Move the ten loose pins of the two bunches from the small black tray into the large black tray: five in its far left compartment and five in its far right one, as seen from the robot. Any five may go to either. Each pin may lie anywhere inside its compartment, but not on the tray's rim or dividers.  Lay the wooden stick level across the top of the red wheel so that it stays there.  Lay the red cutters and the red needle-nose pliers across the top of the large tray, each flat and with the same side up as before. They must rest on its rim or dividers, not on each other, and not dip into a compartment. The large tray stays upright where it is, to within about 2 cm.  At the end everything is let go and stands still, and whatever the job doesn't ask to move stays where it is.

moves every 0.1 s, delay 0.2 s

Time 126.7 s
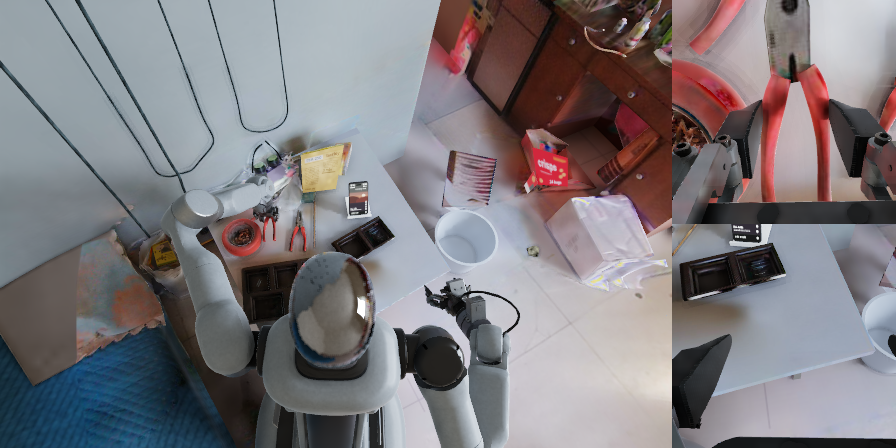C562 R583812367485560578598498520099e578762220 L436858444497599516600503501044e408722374

hold
hold
L501499487
L503499473500499500490
L506500463
L508500461499499499490
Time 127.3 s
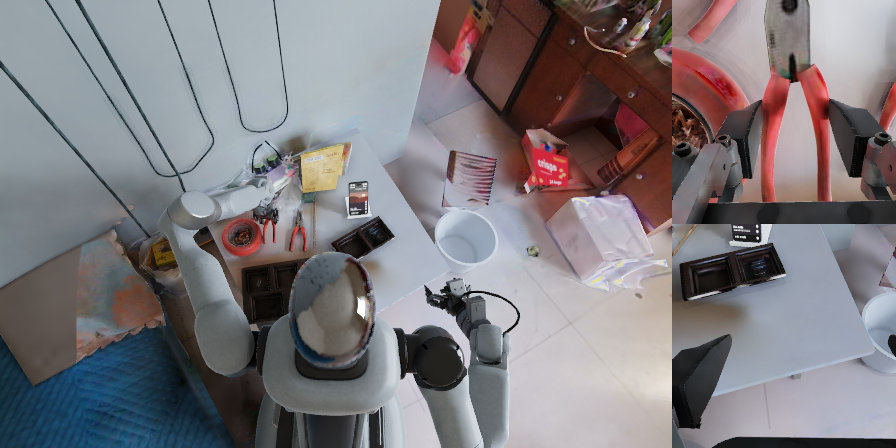C562 R583812367485560578598498520099e578762220 L436858440497599516600503502044e405722372

L508500460e477500485
L506500472e482503488
L508500472500499499490
L508499468
L508500461499499499490
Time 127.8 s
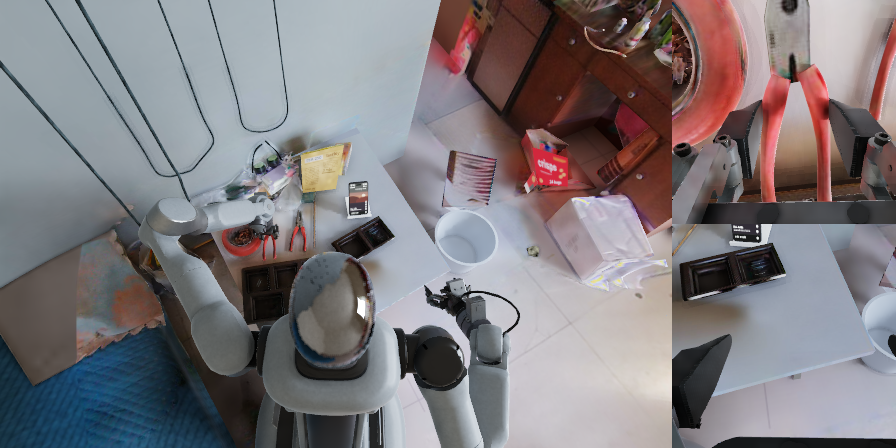C562 R583812367485560578598498520099e578762220 L438858424496599516600503504044e395721367

L506500472e485506488
L505499473e484509487
L506499468500499500490
L509501460499499500490
L507501471
